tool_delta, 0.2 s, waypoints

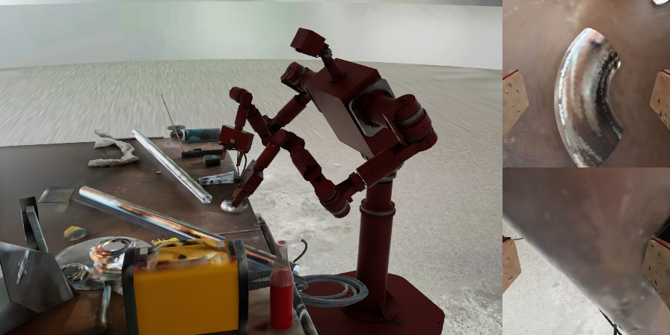R -90 769 2201, -24 97 -8, -84 -17 51, 74. L -56 762 1759, -57 82 -1, -2 0 100, 74. Camera 812, 0 34 94, 100 0 0

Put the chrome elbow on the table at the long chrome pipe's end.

R500500500 L493500517500499500500
